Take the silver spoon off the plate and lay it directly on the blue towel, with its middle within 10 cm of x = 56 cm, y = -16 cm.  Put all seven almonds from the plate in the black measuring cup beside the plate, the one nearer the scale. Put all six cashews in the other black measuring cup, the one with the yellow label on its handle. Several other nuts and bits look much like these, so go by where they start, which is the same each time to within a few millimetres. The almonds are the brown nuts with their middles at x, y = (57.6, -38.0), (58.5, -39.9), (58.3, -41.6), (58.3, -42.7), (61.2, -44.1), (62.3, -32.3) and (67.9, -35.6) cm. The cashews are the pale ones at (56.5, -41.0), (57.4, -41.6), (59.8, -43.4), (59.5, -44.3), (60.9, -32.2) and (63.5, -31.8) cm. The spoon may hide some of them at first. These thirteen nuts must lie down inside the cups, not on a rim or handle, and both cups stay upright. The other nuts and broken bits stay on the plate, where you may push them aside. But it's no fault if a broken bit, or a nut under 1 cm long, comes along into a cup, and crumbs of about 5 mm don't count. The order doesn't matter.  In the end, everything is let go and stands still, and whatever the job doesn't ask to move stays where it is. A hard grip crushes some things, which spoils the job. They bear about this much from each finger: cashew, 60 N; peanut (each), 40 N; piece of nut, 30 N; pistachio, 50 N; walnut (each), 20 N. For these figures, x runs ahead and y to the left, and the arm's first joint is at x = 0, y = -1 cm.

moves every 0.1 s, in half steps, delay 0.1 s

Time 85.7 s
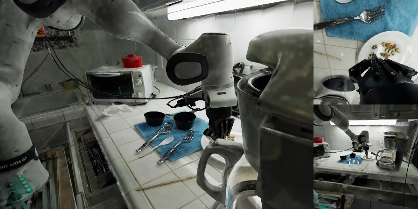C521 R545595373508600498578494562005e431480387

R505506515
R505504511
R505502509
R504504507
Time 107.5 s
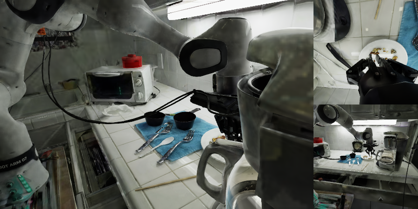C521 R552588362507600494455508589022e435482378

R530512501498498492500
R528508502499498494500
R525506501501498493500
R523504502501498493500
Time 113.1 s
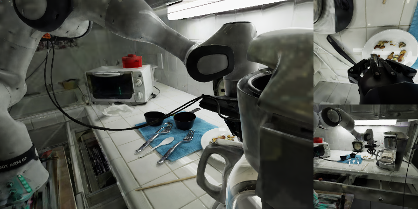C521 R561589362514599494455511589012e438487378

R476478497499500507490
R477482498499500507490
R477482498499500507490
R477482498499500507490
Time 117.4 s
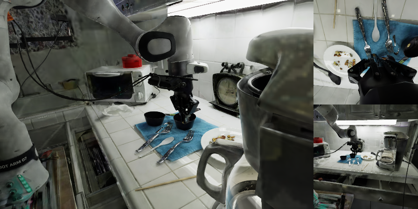C521 R519582401505600496445506583012e410464384

R431492567
R433492566501496502490
R433490568501496502490
R433490568503494501490
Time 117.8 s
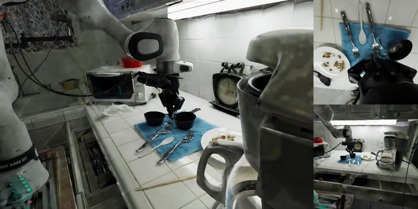C521 R508582412503600497443504582012e404461384

R435490567503494501490
R435490567
R437490566503494501490
R441490564501494502490
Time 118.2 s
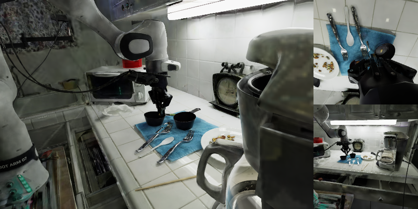C521 R497582422502600498440502580012e399459384

R457492549
R474500533503496501490
R488510520503496501490
R498522510
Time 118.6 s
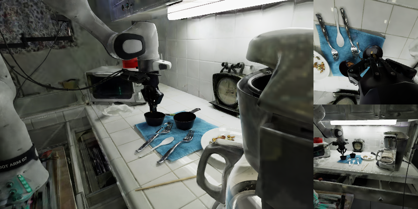C521 R490582429501600499438501578012e396458385

R503528510503496501490
R507530510
R511530512
R513528512
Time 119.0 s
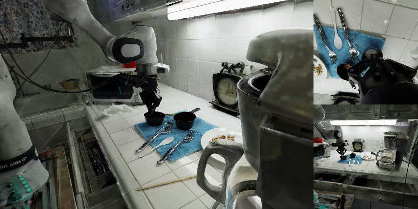C521 R488586429501600499438501578012e396458385

R514526513
R515524512
R515522512
R515520512
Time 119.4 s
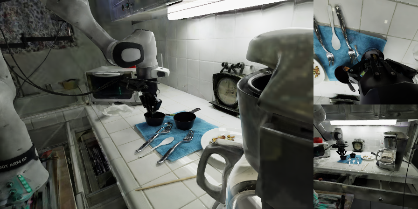C521 R488589429501600499438501578012e398459386

R515514512504496503514
R515508512504496503509
R515504512504496503509
R515502512
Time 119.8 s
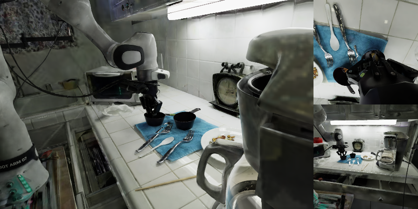C521 R488591429501600499438501578021e399459386

R515502512
R515502512
R514502511
R510502506
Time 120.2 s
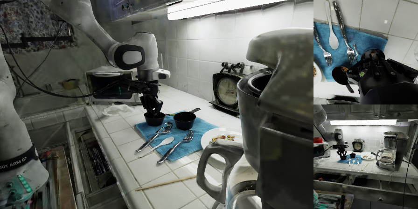C521 R489591430500600500436500577021e399460387

R505502502
hold
hold
R495498498
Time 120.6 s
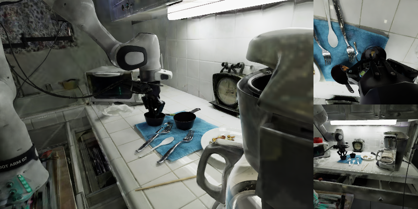C521 R490592431500600500436500577021e401460388

R495496498
R495496498
R495496498
R496496497
R496496497
R496496497
R496496497
R496496497
R496496497
R497498499
hold
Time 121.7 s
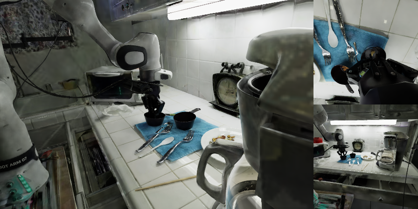C521 R490591431500600500436499577021e401460387

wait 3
R497490499
R497478499
R499452498
R500428500
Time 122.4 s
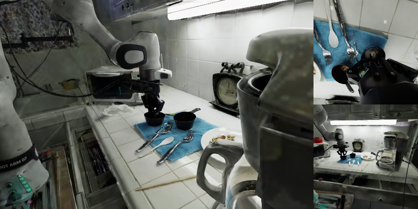C521 R489590430499600500436499577021e400460387

R508436494501496497500
R516452487501494497500
R535478464501492497513
R552494444501490497513
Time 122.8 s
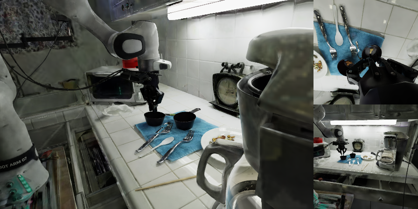C521 R490581430500600501435499576022e395458384

R557502440501492497510
R566506435502492499500
R572508439502492499500
R580512437500492500500
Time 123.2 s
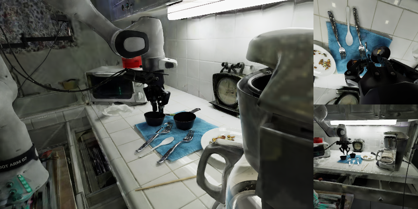C521 R496579420501600502433500574034e396458382

R566512453500494500500
R566514453500494500500
R568514449500494500500
R576512439500492500500
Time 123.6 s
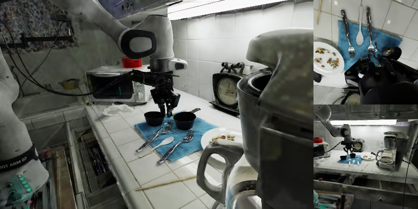C521 R504579411502600503431500572034e400459382

R565512451500494500500
R568512448500494500500
R571512446500492500500
R578512438500492500500
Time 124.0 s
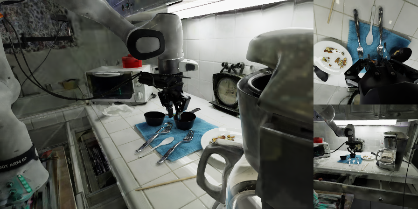C521 R512579403503600503430500571034e405461382

R567512450500494500500
R568514448500494500500
R571514446500492500500
R578514438500492500500
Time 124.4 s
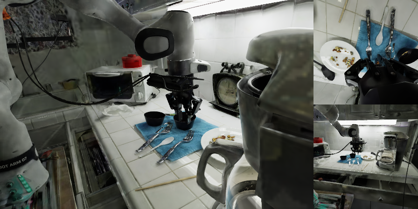C521 R520579394503600504428499569034e410463381

R568514448498494501500
R570516444498494501500
R574516442498492501500
R581516434500492500500
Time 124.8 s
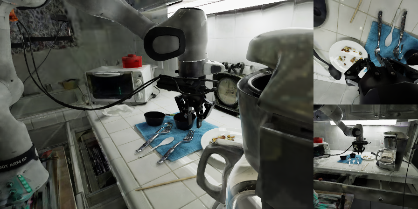C521 R527579386503600504426499567034e415466380

R569516447500494500500
R572518443500494500500
R574518442499492498500
R577518440499492498500
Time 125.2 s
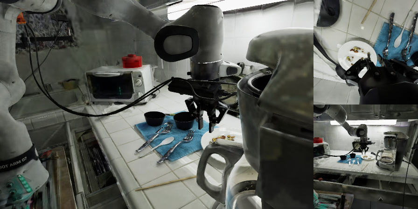C521 R535579377504600505425499566034e421470378

R564518454499494498500
R560530463
R553538473498494501500
R551542476498494501500
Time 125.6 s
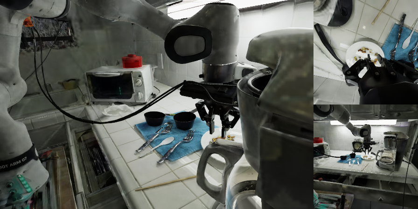C521 R542580370505600506423500564034e426474376

R543536483
R538536487
R532536493
R529534494
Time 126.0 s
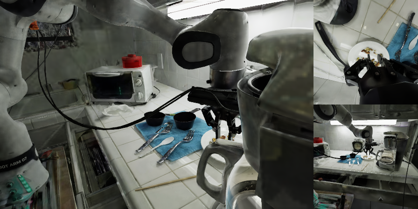C521 R546583368504600506422499563034e430478376

R527534495
R527534495
R525530496
R523530497
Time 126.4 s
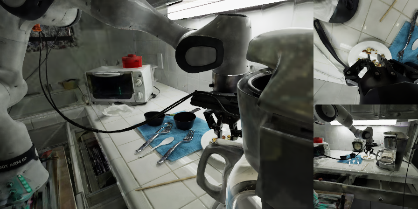C521 R547586368503600506422499563034e432480376

R523530497
R523526497
R523524497
R521520498
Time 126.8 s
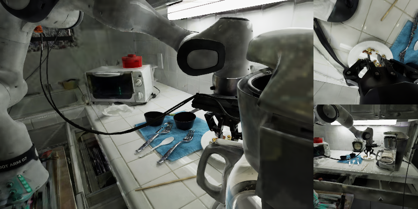C521 R547588368503600506422499563034e433481376

R521518496
R519516497
R519516497
R517516498
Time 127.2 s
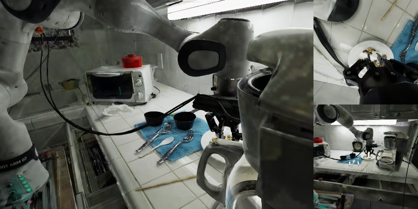C521 R548588368503600506422499563034e434481376

R515514499
R511508499
R508502498
R504498500
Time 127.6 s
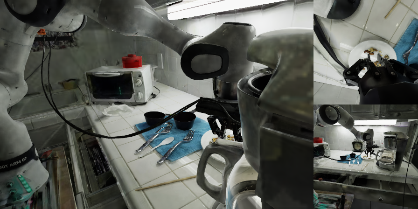C521 R550590367503600505422499562034e436483376

R500496500
hold
R496498502
R496498502
